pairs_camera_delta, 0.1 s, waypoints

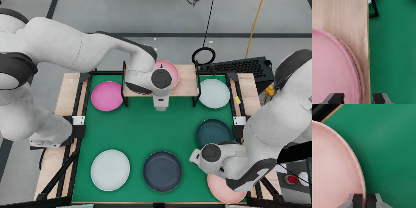R 267 329 911, 22 52 82, -83 -35 44, 4. L 25 -63 902, 2 8 100, -2 100 -8, 31. Camera 1007, 0 -40 -92

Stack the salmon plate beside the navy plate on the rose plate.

R: position x=+3 y=-27 z=-57 rotation rx=+0.8 ry=+0.3 rz=+0.3 grip=-4 | L: position x=-5 y=-7 z=-75 rotation rx=-1.1 ry=-1.1 rz=+0.2 grip=+1
